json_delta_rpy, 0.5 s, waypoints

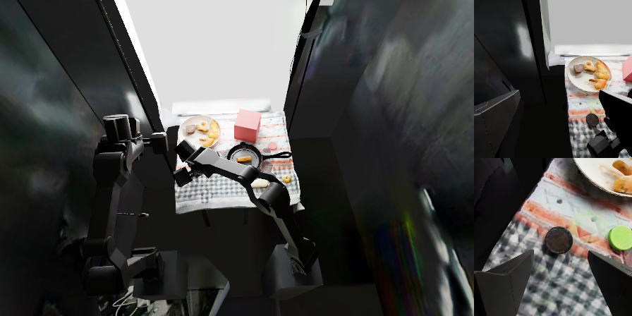R 362 110 66, 41 22 -89, 49 -87 1, 59. L 356 255 297, 78 1 -63, 1 -100 -1, 86. Camera -159 -20 984, 53 -3 -85, -6 -100 0

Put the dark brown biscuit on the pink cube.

{"right": {"position": {"x": 18.5, "y": 9.9, "z": -39.6}, "rotation": {"roll": 0.0, "pitch": 0.1, "yaw": 0.1}, "grip": 0.71}, "left": {"position": {"x": 0.0, "y": -0.2, "z": 0.0}, "rotation": {"roll": -0.1, "pitch": -0.1, "yaw": 0.0}}}
